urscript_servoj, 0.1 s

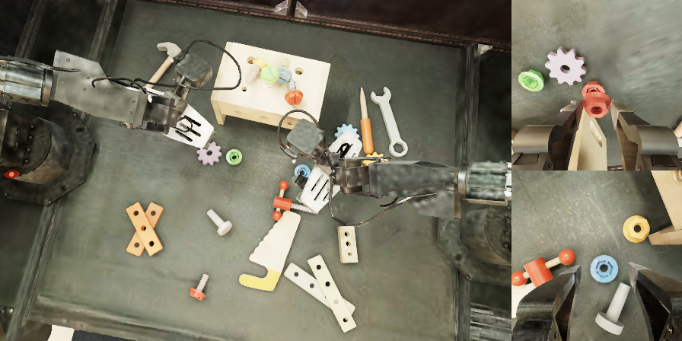R joints -3 3 39 -26 24 44, 58 -77 48, 20 42 -88, 90 -43 0, 49. L joints 9 -4 40 20 43 -72, 101 159 63, 27 -15 -95, 38 92 -4, 30. Camera -104 -7 695, 21 4 -98, 17 -99 0
servoj([-0.0591, 0.0477, 0.6745, -0.4491, 0.4102, 0.7678]) # right
rq_move(28) # right
servoj([0.1615, -0.0714, 0.7047, 0.3530, 0.7497, -1.2620]) # left
rq_move(115) # left

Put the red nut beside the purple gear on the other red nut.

servoj([-0.0611, 0.0334, 0.6863, -0.4470, 0.4082, 0.7689]) # right
rq_move(33) # right
servoj([0.1704, 0.0391, 0.5960, 0.3946, 0.8055, -1.4740]) # left
rq_move(255) # left
